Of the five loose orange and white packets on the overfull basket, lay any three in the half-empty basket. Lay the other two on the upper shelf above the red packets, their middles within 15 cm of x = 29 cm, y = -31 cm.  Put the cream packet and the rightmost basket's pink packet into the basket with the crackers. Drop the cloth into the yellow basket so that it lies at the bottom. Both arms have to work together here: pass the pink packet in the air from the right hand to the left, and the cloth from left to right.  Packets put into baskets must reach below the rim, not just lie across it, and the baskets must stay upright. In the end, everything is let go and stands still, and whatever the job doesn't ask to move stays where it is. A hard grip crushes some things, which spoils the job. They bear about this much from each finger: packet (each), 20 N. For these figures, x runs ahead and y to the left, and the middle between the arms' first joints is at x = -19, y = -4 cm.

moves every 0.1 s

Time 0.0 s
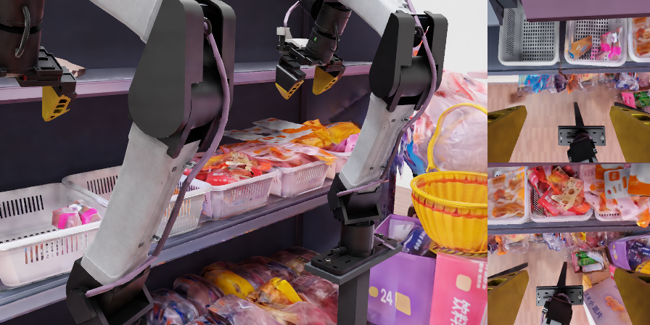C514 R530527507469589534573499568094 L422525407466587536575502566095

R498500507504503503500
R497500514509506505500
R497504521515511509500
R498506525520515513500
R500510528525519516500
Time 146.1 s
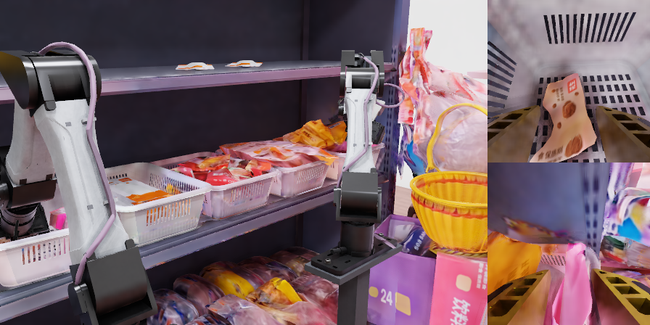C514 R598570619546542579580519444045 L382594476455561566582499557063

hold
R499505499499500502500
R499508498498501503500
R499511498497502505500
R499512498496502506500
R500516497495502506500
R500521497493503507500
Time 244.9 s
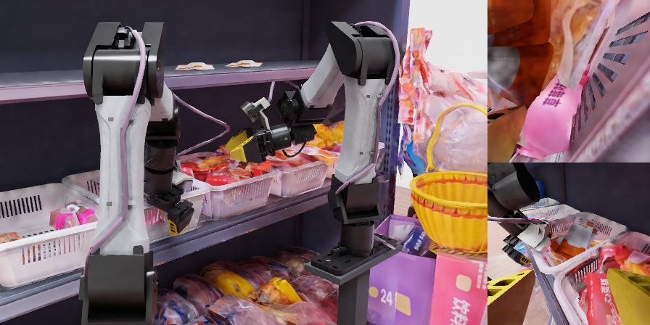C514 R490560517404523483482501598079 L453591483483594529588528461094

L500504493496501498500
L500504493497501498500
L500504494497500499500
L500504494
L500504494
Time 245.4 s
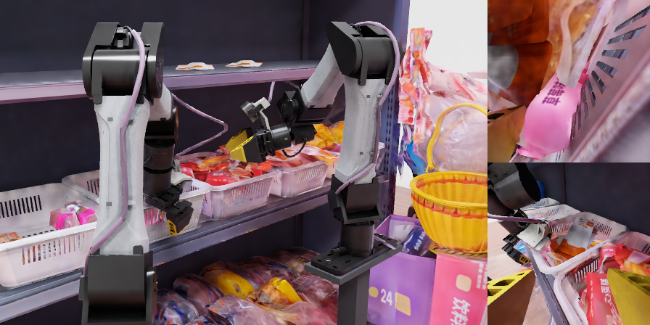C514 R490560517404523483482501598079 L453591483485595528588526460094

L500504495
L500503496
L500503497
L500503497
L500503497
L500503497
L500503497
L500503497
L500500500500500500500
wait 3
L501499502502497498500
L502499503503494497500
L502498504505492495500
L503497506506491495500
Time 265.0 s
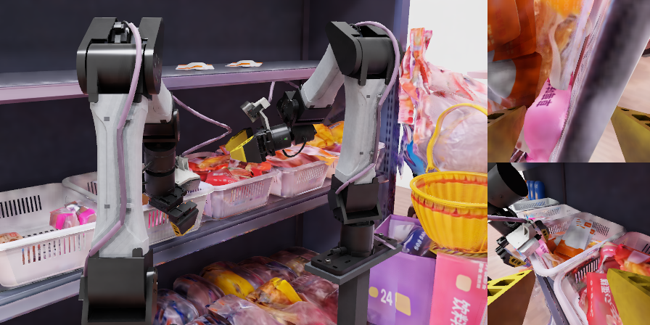C514 R490560517404523483482501598079 L457591481491593536583527451094

L500506500
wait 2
L501501500
L502501499
L502501498
L503501497
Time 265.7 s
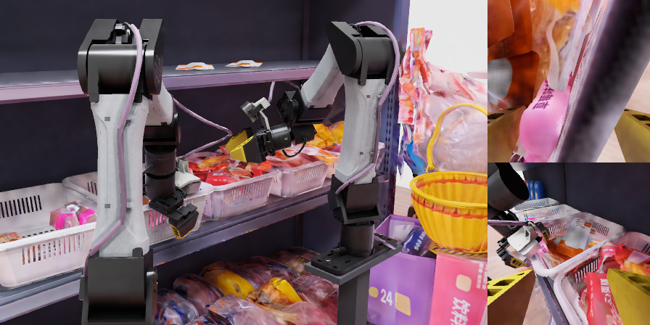C514 R490560517404523483482501598079 L457591481490593536583528451094

L503501496
L504500495
L504500495
L504500495
L504499495
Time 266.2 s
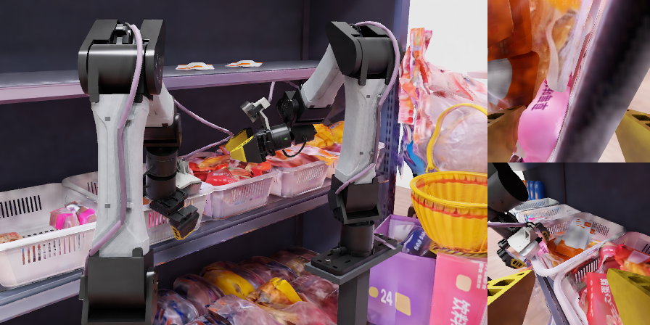C514 R490560517404523483482501598079 L457592481489592537583529452094

L503499495
L504499495
L503499495
L503499495
L503499495
L503499495
L502499496
L501500497
L501500498
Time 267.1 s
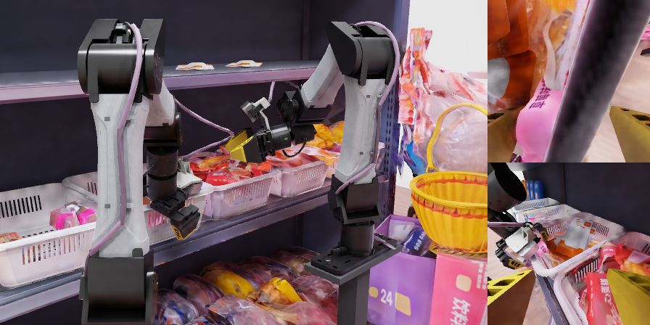C514 R490560517404523483482501598079 L458592481490592537583528451094

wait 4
L500499499
L501498498499500500500
L501497498
L501496498
L501495498
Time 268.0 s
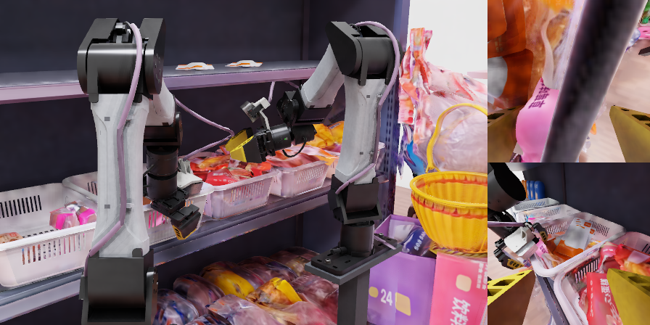C514 R490560517404523483482501598079 L458591480491593536583527451094

L501494499
L501493499
L501492500
L501492501
L500491502
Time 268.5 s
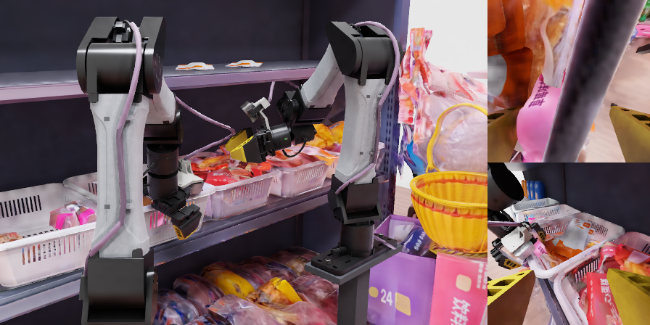C514 R490560517404523483482501598079 L459591478491594534583526450094

L500490503
L500489504
L500488505
L500488505503499501500
L500487506503499501500
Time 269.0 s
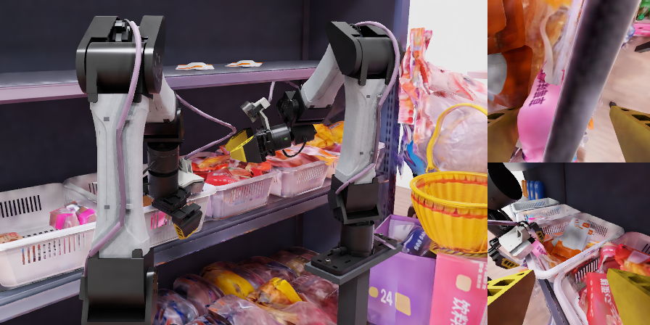C514 R490560517404523483482501598079 L459590477491594533583525450094

L500487506503499501500
L500487506503500501500
L500487506503500502500
L500487506504500502500
L500486506504500502500
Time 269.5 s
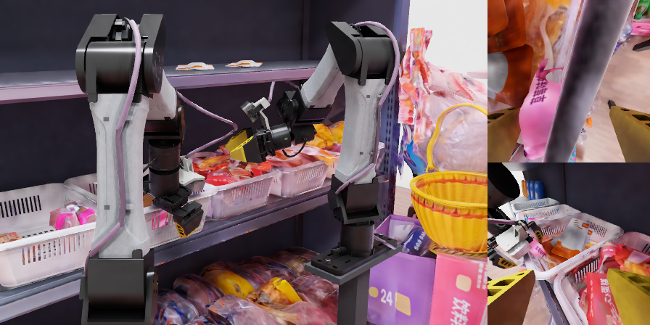C514 R490560517404523483482501598079 L460589476491595531583524450094

L500486507504500502500
L499486507505499502500
L500486507505499502500
L499486507505499502500
L500486507505500502500
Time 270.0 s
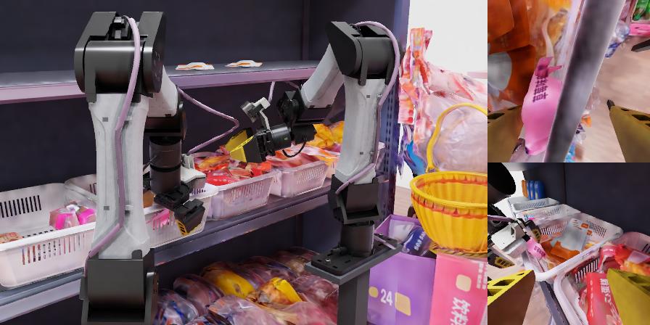C514 R490560517404523483482501598079 L461588475492595532583524450094

L500487507505500502500
L499488508504500502500
L499490508504500502500
L498491508504500502500
L498491509504500502500
L498491509504500502500
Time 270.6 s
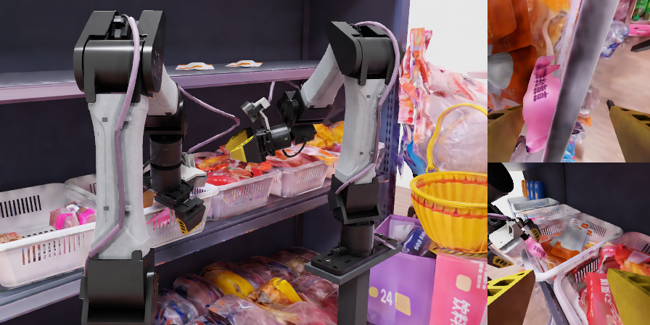C514 R490560517404523483482501598079 L461587475492594532583524450094

L498491509504500502500
L498492508504500502500
L498493507504500502500
L497495506503499501500
L497496506503499501500
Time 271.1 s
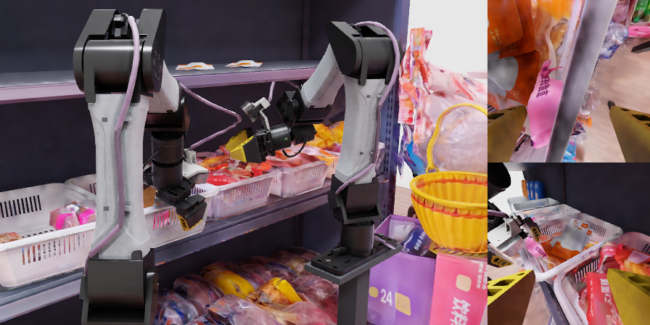C514 R490560517404523483482501598079 L462585476492594533583525450094

L497498505
L497499504
L498499503
L498500502
hold
